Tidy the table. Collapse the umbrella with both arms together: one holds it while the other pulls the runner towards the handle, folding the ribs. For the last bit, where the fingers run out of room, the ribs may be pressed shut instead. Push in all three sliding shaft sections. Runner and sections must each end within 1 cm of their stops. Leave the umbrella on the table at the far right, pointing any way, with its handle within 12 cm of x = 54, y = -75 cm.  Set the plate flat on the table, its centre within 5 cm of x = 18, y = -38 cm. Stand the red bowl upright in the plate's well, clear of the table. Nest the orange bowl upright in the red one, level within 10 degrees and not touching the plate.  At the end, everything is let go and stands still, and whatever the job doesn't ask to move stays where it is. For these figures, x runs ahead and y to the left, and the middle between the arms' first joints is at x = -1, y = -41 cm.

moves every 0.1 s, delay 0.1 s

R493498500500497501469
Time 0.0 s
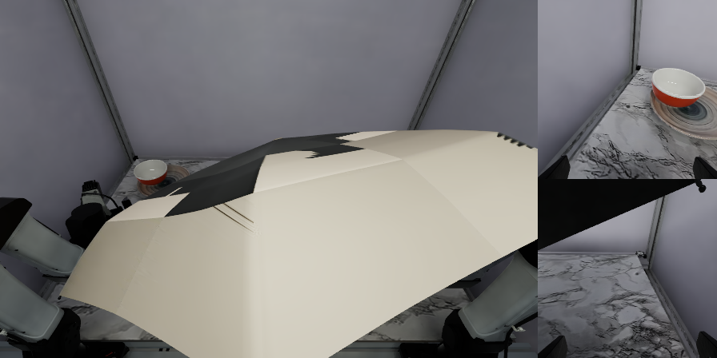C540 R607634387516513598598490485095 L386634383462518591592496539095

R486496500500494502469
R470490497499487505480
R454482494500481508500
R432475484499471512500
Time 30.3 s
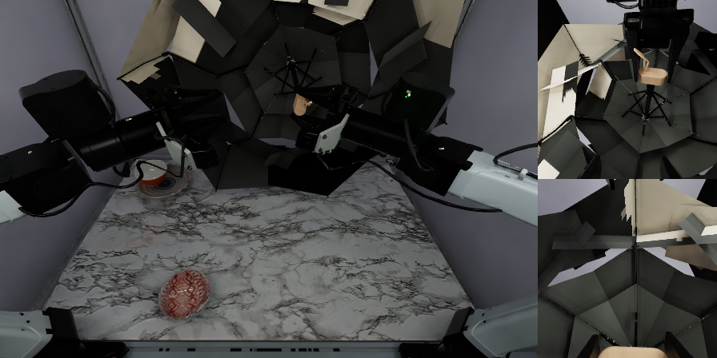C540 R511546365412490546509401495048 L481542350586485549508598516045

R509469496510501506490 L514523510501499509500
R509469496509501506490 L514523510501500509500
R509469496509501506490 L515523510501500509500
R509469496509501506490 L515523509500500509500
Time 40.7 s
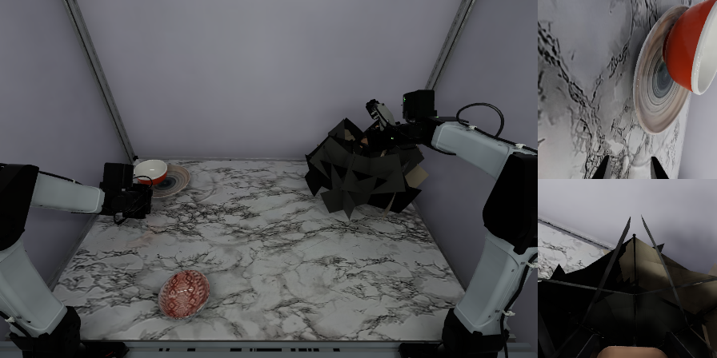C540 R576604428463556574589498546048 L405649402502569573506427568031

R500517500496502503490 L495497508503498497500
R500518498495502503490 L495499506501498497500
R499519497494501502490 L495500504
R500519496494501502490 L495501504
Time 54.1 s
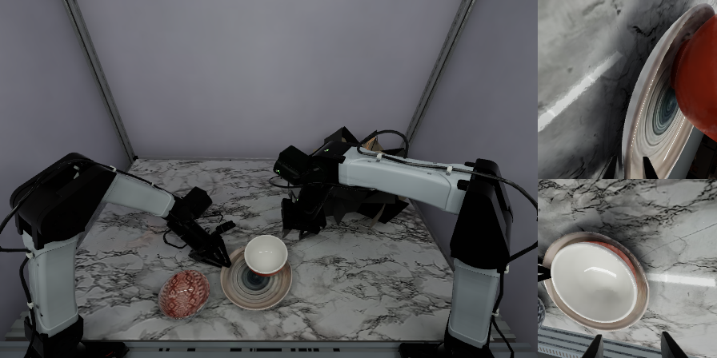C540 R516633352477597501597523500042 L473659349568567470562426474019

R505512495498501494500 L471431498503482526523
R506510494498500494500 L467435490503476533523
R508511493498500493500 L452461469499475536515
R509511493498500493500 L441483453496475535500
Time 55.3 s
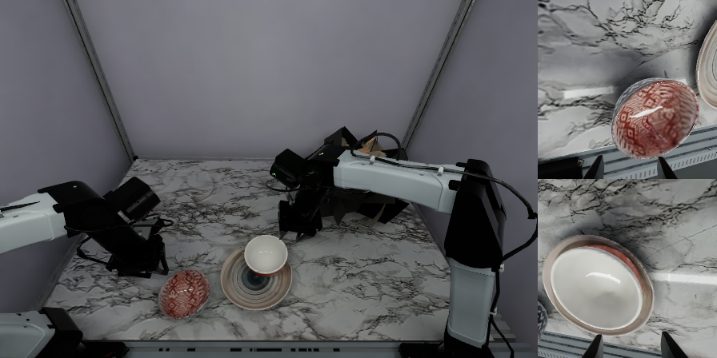C540 R514634352477597501597523497042 L437636328524597504597476505041

R510510492498499493500 L485508484495497507500
R509508492498499493500 L487507486495498506500
R509508493498499493500 L489507487495498505500
R510508493498499493500 L489507487495498505500
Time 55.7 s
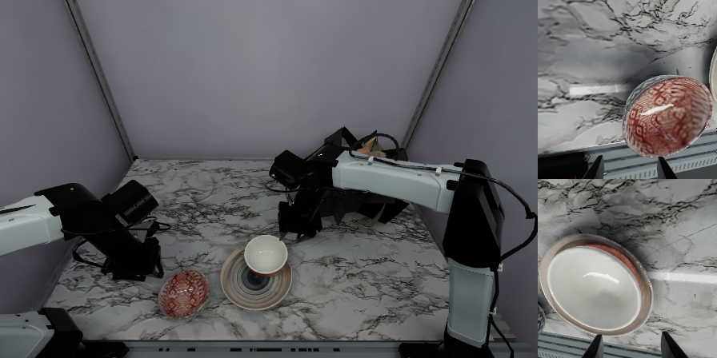C540 R514635352477597500597523497042 L436637328522597504597478506041

R510508493498499493500 L489507487495499505500
R510508493498499493500 L489507487495499505500
R509508493498499493500 L489507487495499505500
R510508493498499493500 L490507487495499505500
R508507494498499494500 L490507487495499505500
R507506495499499495500 L491506488496499504500
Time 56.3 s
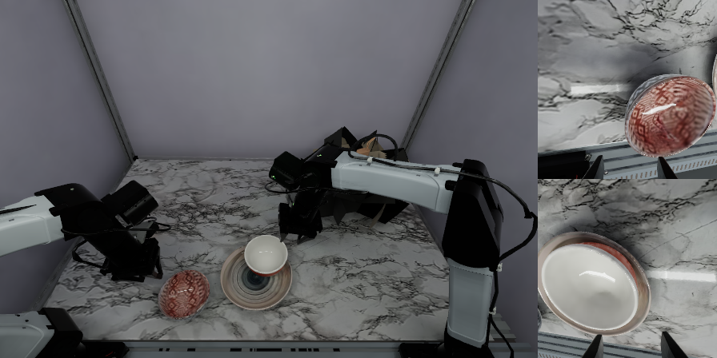C540 R515635351479598500598521497042 L435637327521598503598479506041

R507505496499499495500 L492505490496499503500
R507505496499499496500 L493505490497499503500
R507505496499499496500 L493504491497499503500
R506505496499499496500 L493504491497499503500
R506505496499500496500 L493504491497499502500
R506505496499500496500 L493504491497499502500
R506505496499499496500 L493504491497499502500
R506505496499499496500 L494503492497499502500
R506505496499499496500 L494503492497499502500
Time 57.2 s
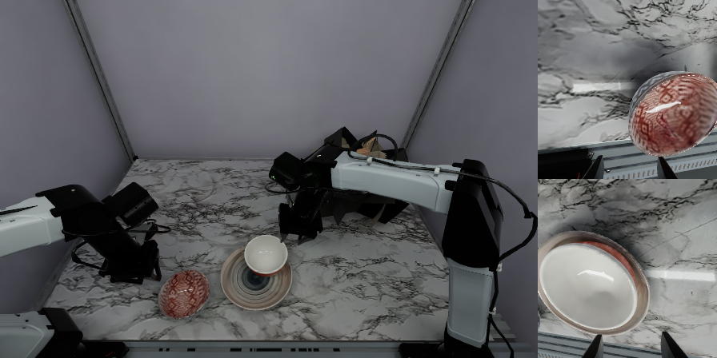C540 R515635351479598499598521497042 L434638326520598502598480507041

R506505496499499496500 L495503493498499502500
R507505496499499496500 L496502494
R506505496500500496500 L496502494
R505505497500500496500 L496502495
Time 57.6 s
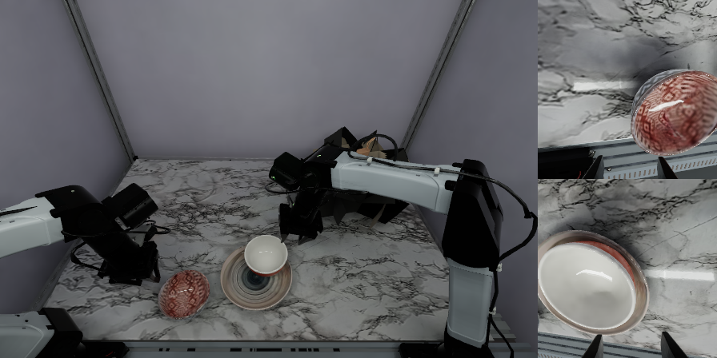C540 R515635351480598499598520497042 L434638326519598502598481507041

R505505497500500497500 L496502495
R505505497499500497500 L496502495
R505505498 L496502495
R505504498 L496502494
R504504498 L496502495
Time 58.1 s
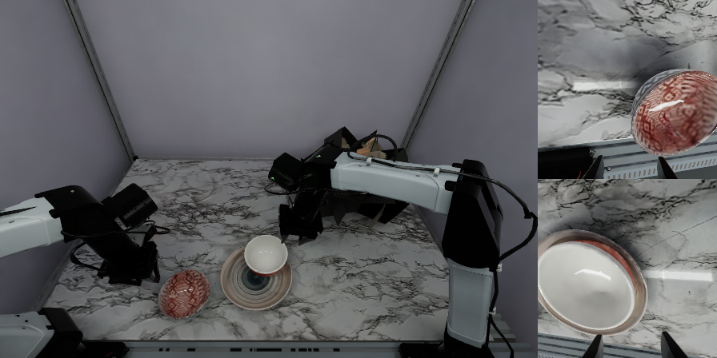C540 R515636351481598500598519498042 L434638326519598502598481507041

R504504498 L497501496
R504504498 L498501498
R504504498 L499501498
R504503498 L499501498
R504504498 L499501498
R504504498 L499501498
R504504498 L499501498
R504503498
R504503498
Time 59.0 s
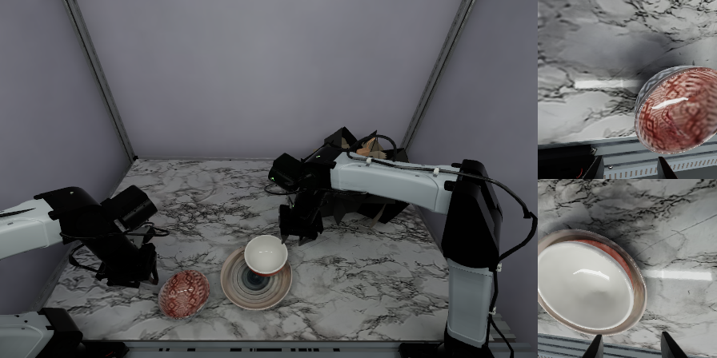C540 R516636351481598499598519498042 L433638325518598501598482508041

R504503498
R503503498
R503503499
R503503499
R503503499
R502503499
R502507499 L501503501
R501511500 L503507502
R499521500 L507516503
R495529502 L511524505
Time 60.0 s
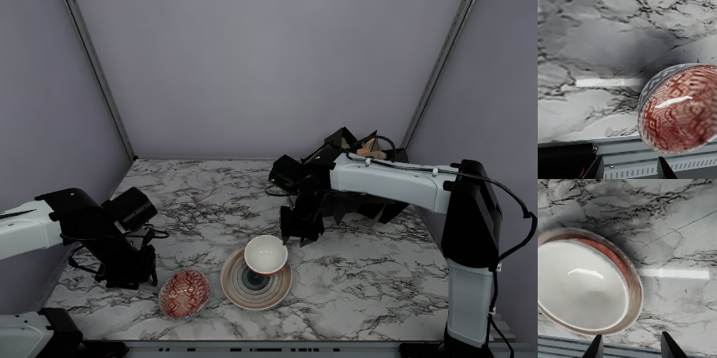C540 R517638350483599498599517497042 L433640324517599500598483508041

R492536504 L514531507
R490538505 L515534510
R489532505502500502500 L515529511503499498500
R489525505503500503500 L514524512503499497500
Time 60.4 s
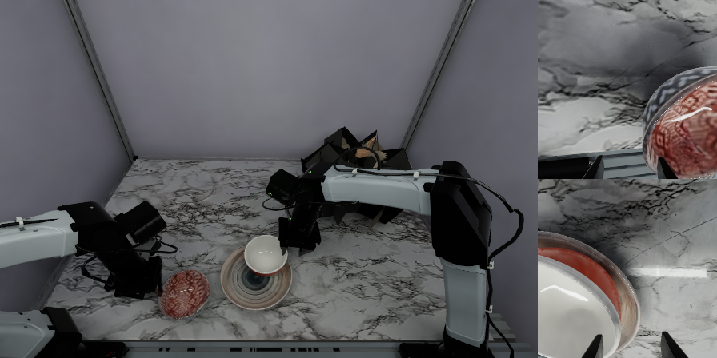C540 R517648350486599496599514498042 L434649322515599497599485508041

R490514505503500503500 L512514512504499497500
R492508505503500503500 L510509511503499497500
R493504505502501502488 L508504509503499497488
R496504503502501501488 L506504506502500498488
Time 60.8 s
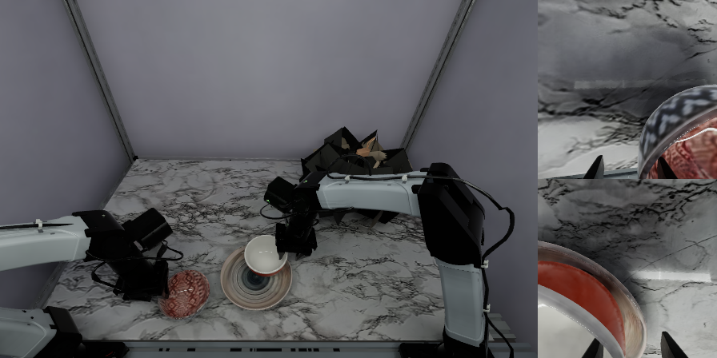C540 R515652350484599497599516498040 L436653324516599499598484508040

R497505502501501501482 L505504504501500499482
R497504502501500501489 L504503504501500499489
R498504501501500501473 L504503504501500499473
R498503501501500500480 L503503504500499499479
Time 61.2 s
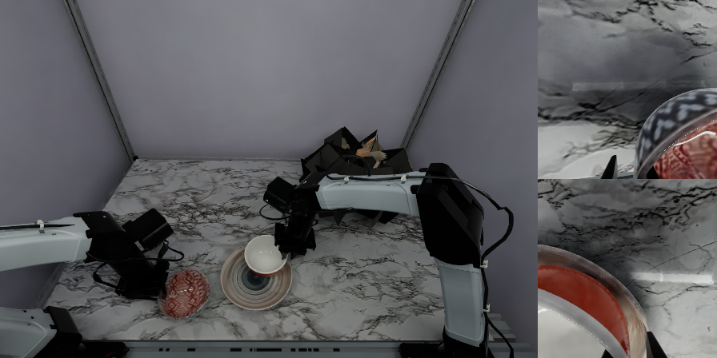C540 R514653351483599498599517498015 L437654325517598500598483508015

R500504500500500500491 L502503503500499500491
R500503501500500500493 L502503503500500500494
R500503501500500500493 L502503503500500500494
R500503500500500500493 L502503503500500500494
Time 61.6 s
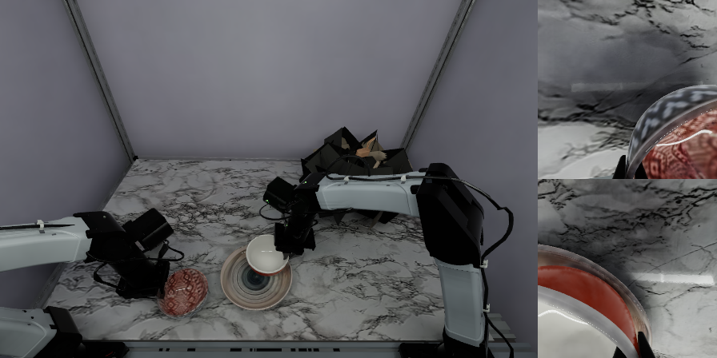C540 R514653351483599499599517498008 L437654325518598500598482508007

R498495501501500501493 L504496504500500499494
R496487503501500502493 L506490505501500498494
R495472503501500503493 L509477506501500497494
R495457504502500505493 L513463508502500496494
R498447506503500506493 L518454510502500496494
R503442506503500506493 L522451511503500495494
R509447504503500506493 L519462508501500496494
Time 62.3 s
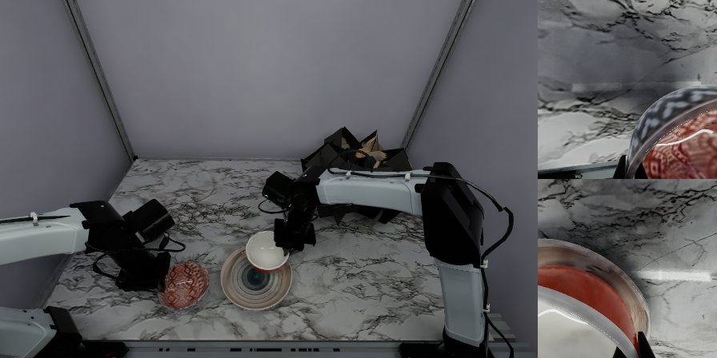C540 R514648351485599498599515498008 L439646327518598501598482507007

R511451504503500506493 L516473506
R508461504503500506493 L510485503
R503469505503499506493 L508490502
R501483504503499504493 L504495501500500499494
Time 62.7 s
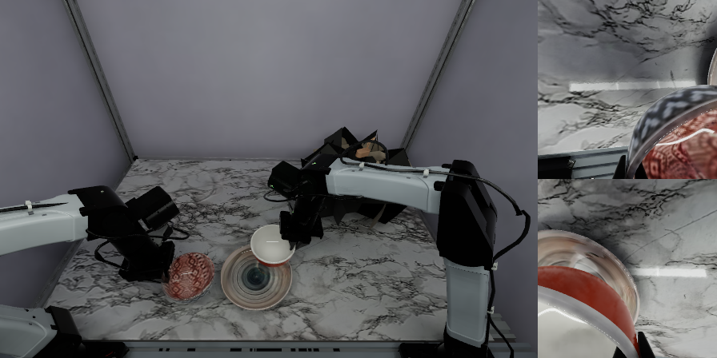C540 R518641350486599497599514497008 L442640328518598501598482508007

R502492504502499503493 L502499501500500500494
R501492504502499503493 L503499502
R501492504502499503493 L503499502
R500490504503499504493 L503498502
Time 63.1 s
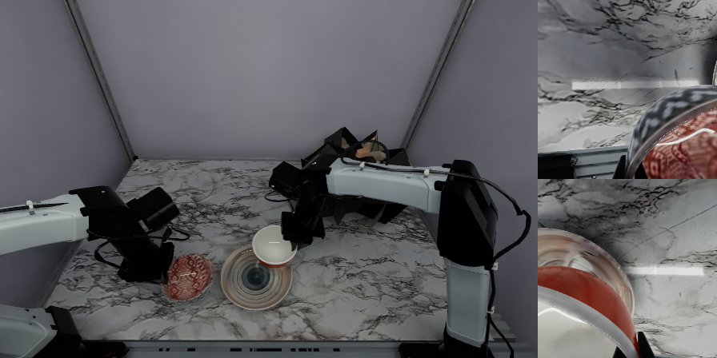C540 R518641350487599496599513497008 L442641327516599501598484508007

R499490505503499504493 L504498502
R499490505503500504493 L504498502
R498488506503500505493 L504498502
R498488506503500505493 L504498502
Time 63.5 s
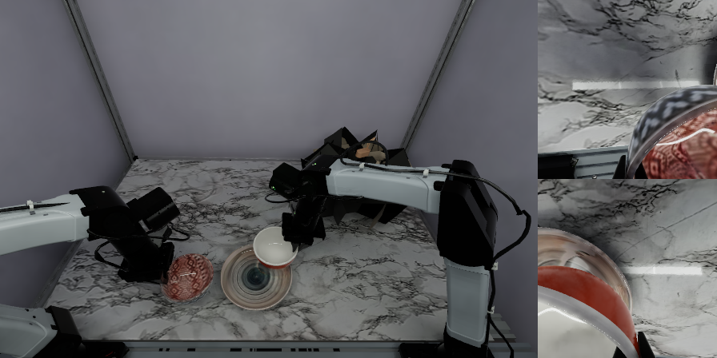C540 R519642349488599496599512497008 L442641327516599501598484508007

R498488506503500505493 L504498502
R497488506503499505493 L504498502
R497488506503499505493 L504497502
R497488506503499505493 L504497502
R497488506503500505493 L504497502
R497488506503500505493 L504497502
R497488505503500505493 L504497502
R497488505503500505493 L504497502
R503486502503500505493 L508497503
R508484499503500505493 L513497505
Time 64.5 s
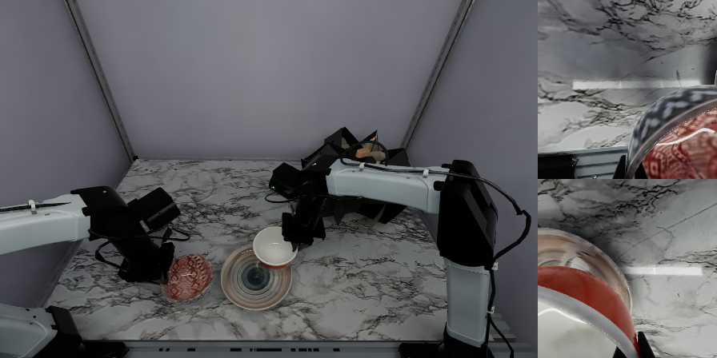C540 R519642349487599496599513497008 L442641327516599500598484508007

R523479490503500505493 L525496510501502498494
R534472485503499505493 L537495514501503498494
R546467478503499506493 L551494521502504497494
R552465475503499506493 L560495524502505497494
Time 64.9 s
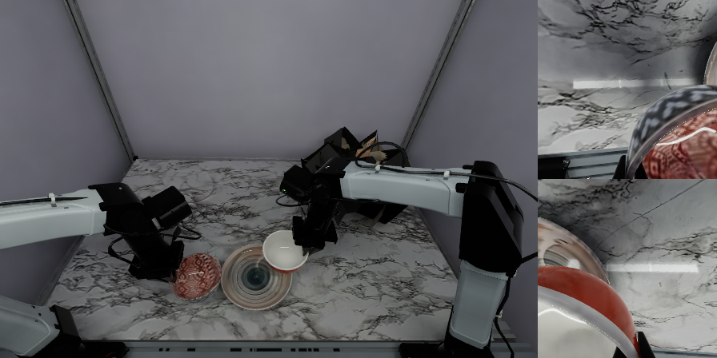C540 R529638345487599497599513497008 L450641330514599498599486505007

R550470474502499504493 L564496526502505497494
R545476475501499503493 L564497526502505497494
R530484483 L556502522502504497494
R520491488 L549507518502503498494
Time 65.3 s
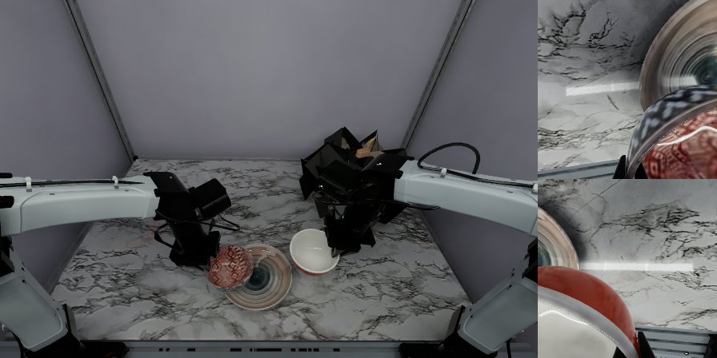C540 R542631338484599499599516497008 L467642337515599498599485499007

R509495494 L535514512
R504497497 L526517509
R501496498 L516517507
R501495499 L512516506502500498494
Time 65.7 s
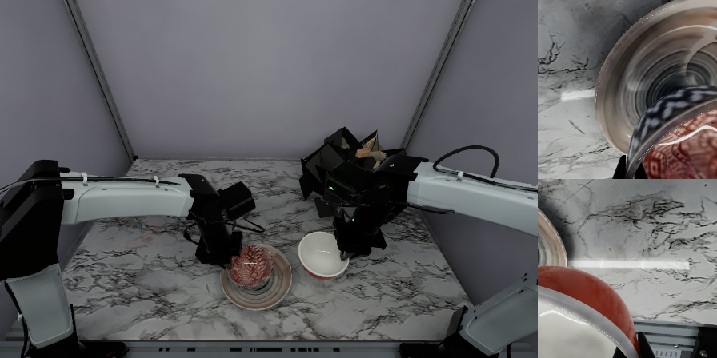C540 R546630336485599499599515498008 L477648340514599497599486497007

R501495499 L509513505502500497494
R501495499 L506512503502500498494
R500495499 L502512501
R500495499 L500511499
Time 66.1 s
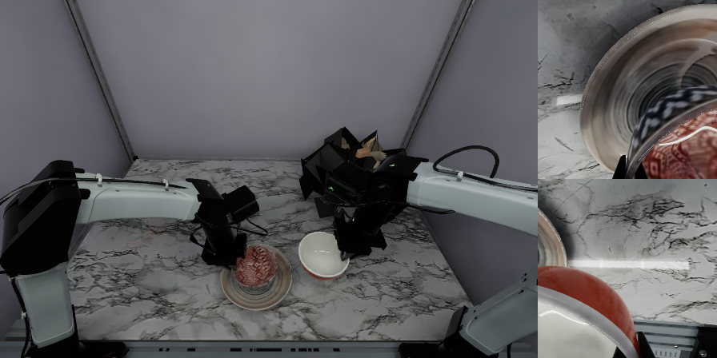C540 R546630336485599499599515498008 L480651342517599498599483496007

R500495499 L499509498
R500496499 L499507498
R500496499 L498507498
R500496499 L498507497
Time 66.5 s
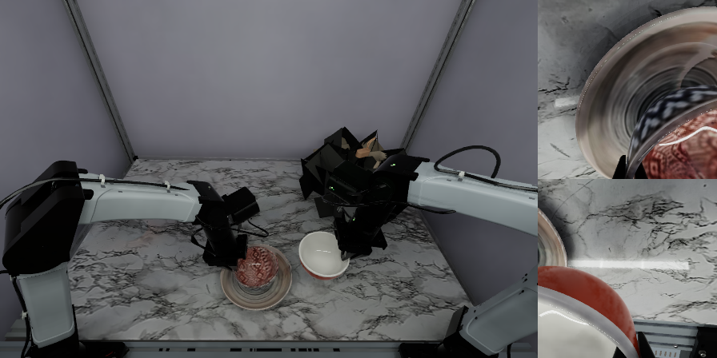C540 R546630336485599499599515498008 L480652342518598499598482496007

R500496499 L497506497500500501514
R500496499 L497506497500500501514
R499497499 L497506497500500501512
R499498498 L495507496
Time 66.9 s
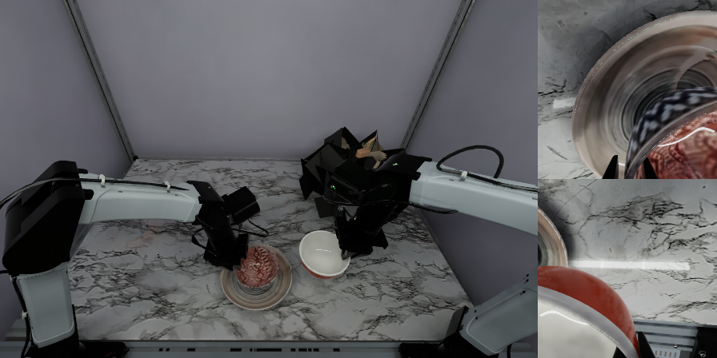C540 R546629336484599499599516498008 L481652343519598500598481496019

R499500498 L493507495
L494506495
L494499496
L494494497
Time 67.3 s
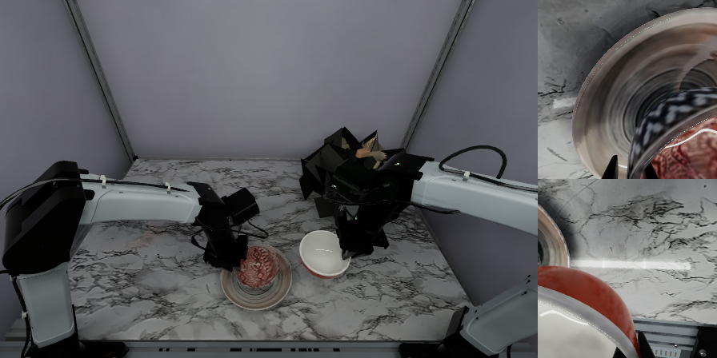C540 R546629336484599499599516498008 L481652343519598499598481496019

R493500501 L488482496
R487499503 L482470496
R472499508500498500493 L465458495500500501540
R456498513 L452448494501500500540
R438497518501497501493 L430448493501500500540
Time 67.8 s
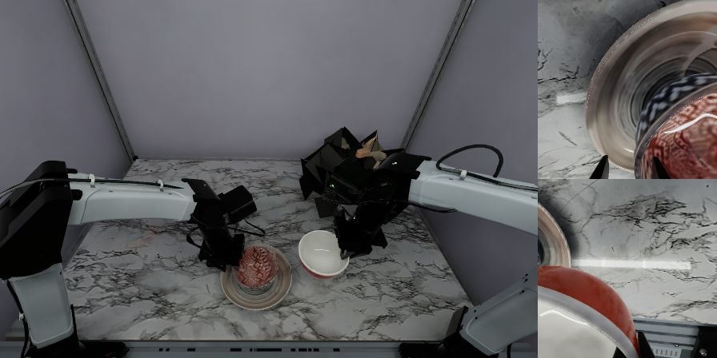C540 R544629337484599498599516499008 L477647341518598499598482497046

R431497520501498501493 L412458488499501502537
R432498520501499501493 L407470483498503505530
R435500518501499500493 L410476481497504505514
R447506513 L430482482497506505500
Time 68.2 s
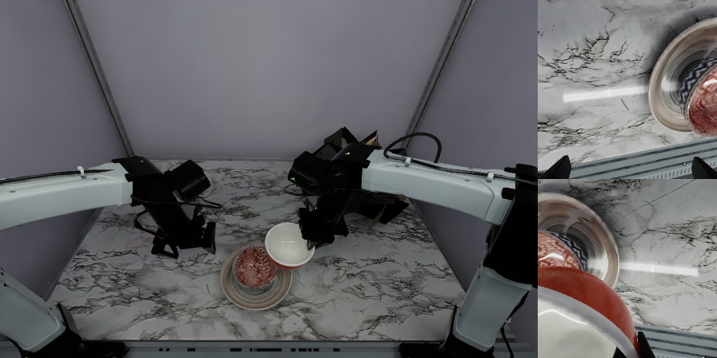C540 R521628344482598498598518505008 L452631341521598503598479501093

R457510508 L446488482496506504500
R473513503 L468496484496507504500
R481513501 L481501486496506503500
R488509501 L488503488496505503500
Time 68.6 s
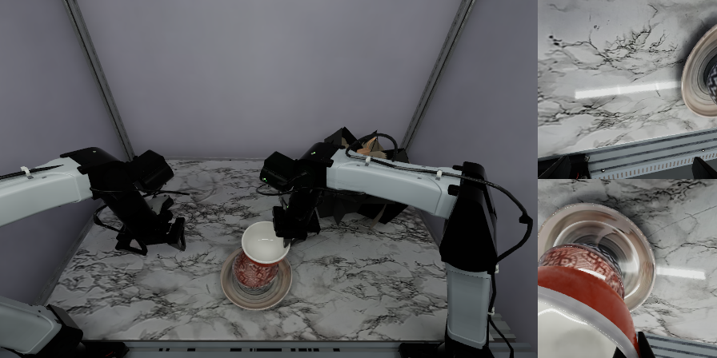C540 R512631345483599497598517506008 L441627339519598502598481499094

R489506502 L491502491497503502500
R489504503 L491502492498502502500
R489504503 L492501493498501502500
R489504503 L492501493
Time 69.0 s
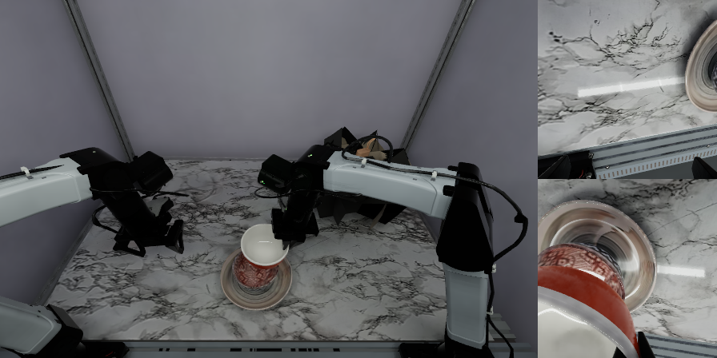C540 R512632344484599496599516505008 L440628338519598500598481497094

R490504503 L492501493
R489503503 L492501493
R490503503 L492501494
R491500504 L492501494
R492499504 L492501494
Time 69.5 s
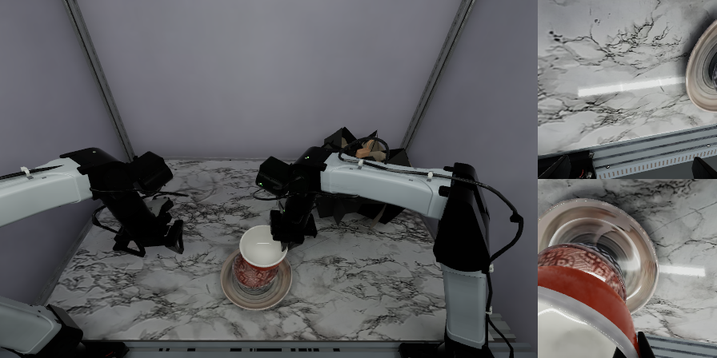C540 R511633344485599496599516504008 L440628338519598500598481497094

R492499504 L492501494
R493500504 L492501494
R493500504 L493501494
R493500504 L495500496
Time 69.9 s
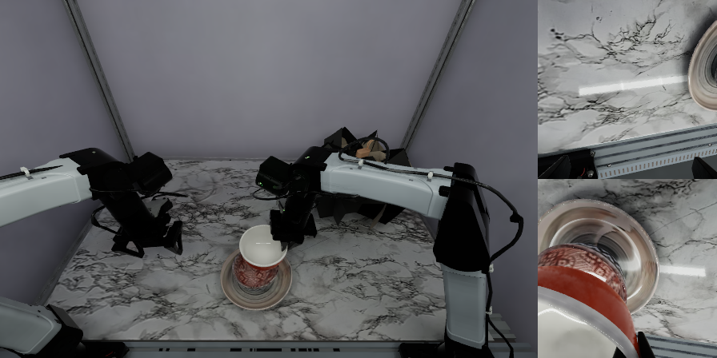C540 R511633344484599496599516504008 L439628337518598499598482497094

R493500504 L497500497
R493500504
R493500503
R495500502
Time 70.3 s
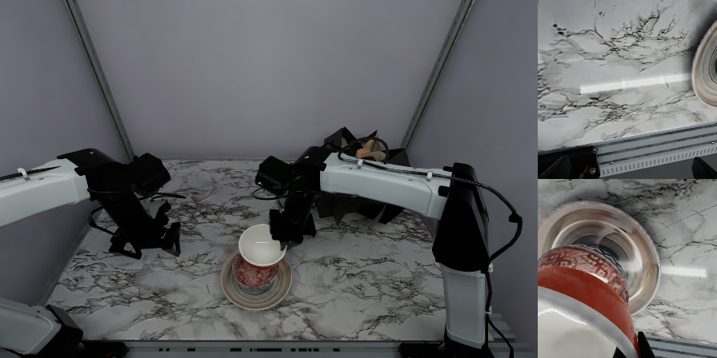C540 R510633345484599497599516504008 L439628336517598498598483497094

R497500501
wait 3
R499502500
R498505499500499500493
R495512497
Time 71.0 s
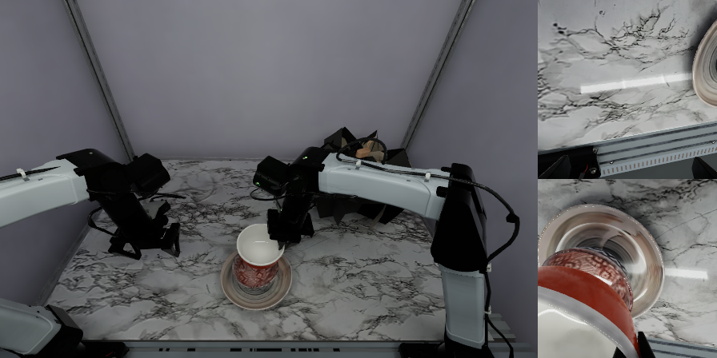C540 R509633345483599498598517504008 L438628336517598498598483496094

R494520494499497500493
R493527492499497499493
R495533490499497498493
R497532492499497498493
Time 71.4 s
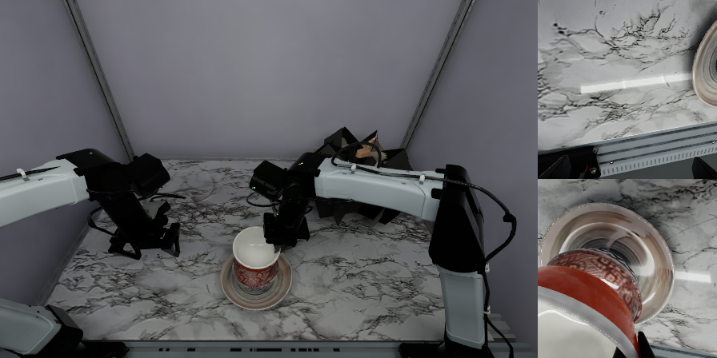C540 R506637344482598498598518506008 L438628336517598498598483496094

R499529494
R501523497
R502519499
R503515499
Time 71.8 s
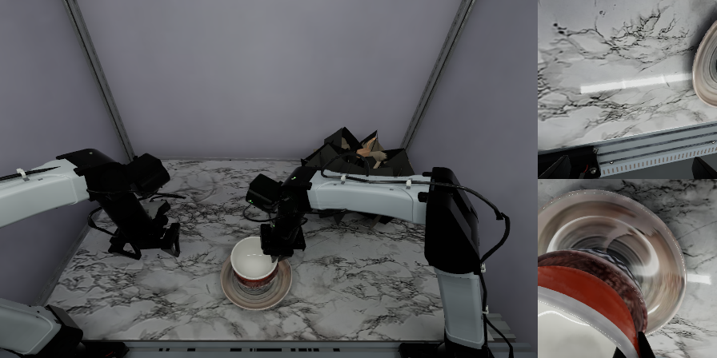C540 R505643342483598498598517508008 L438628336517598498598483496094

R503513498
R505511497
R505510497
R506510497
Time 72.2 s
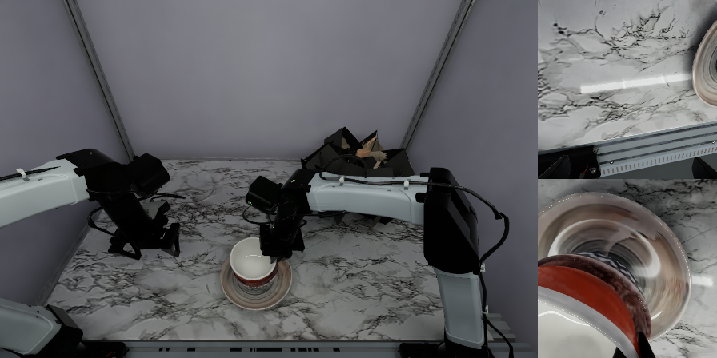C540 R505645343482598498598518508008 L438628336517598498598483496094

R506510497
R506510497498500498514
R506510497498500498513
R506510497498500498511
R507510496498500498500
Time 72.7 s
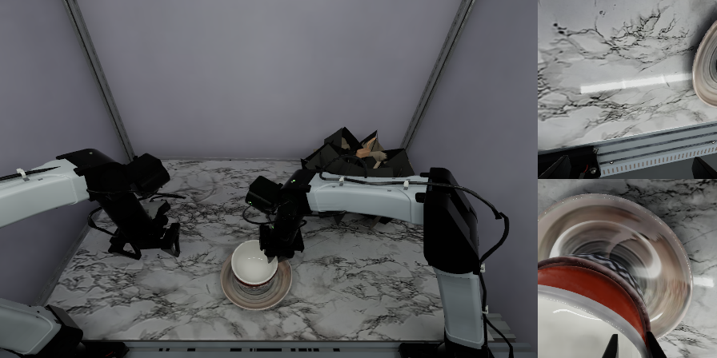C540 R504645343481598499598519508020 L438628336517598498598483496094

R507510496498500497500
R506508496
R506502497
R507498497
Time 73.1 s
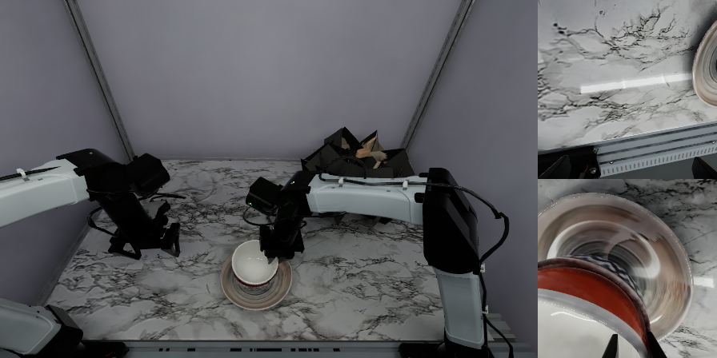C540 R504646343481598499598519508020 L438628336517598498598483496094

R510486497498500498500
R513474497498500498500
R517459497498500498540
R522447498498500498540
R525445498499500499540
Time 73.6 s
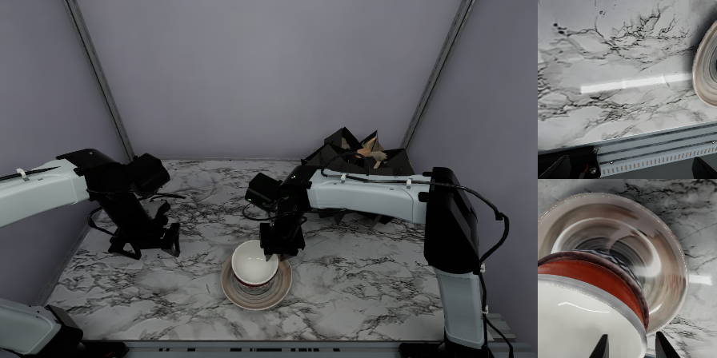C540 R505641343482598498598518508046 L438628336517598498598483496094

R528447497499499498536
R527464496498499497530
R522479495498499497513
R518490494497498496500
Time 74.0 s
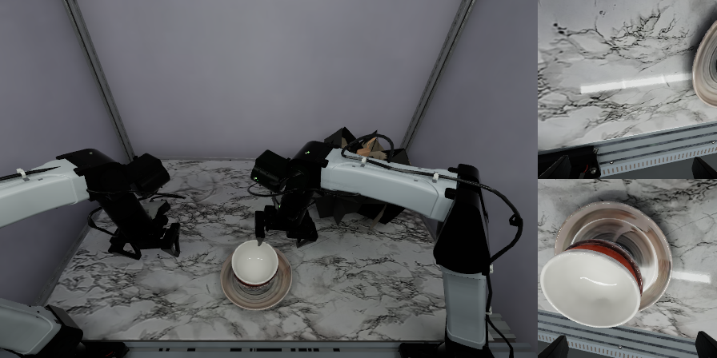C540 R508628344481598499598519507094 L438628336517598498598483496094

R515493495498498497500
R514493496498499498500
R512492497
R511492497
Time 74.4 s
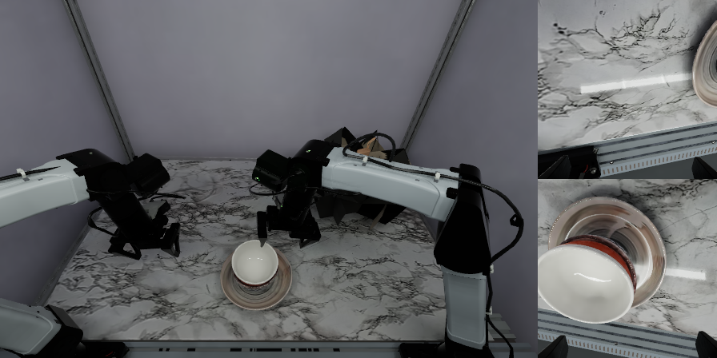C540 R509628343483598498598517508094 L438628336517598498598483496094

R511492497
R511492498
R511492498
R511492498
R511492498
R511492498
R510492498
R507493498
R504496498
